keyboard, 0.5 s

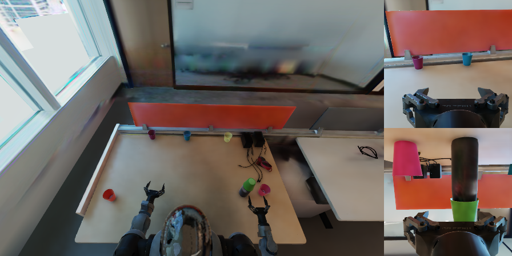R 486 1145 394, 0 -2 100, -100 -1 0, 101. L -225 1131 481, 14 27 95, 99 2 -15, 102. Camera 1307, 2 74 67, 100 -3 0

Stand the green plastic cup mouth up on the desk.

R> a27 r24 w7 i6 l1
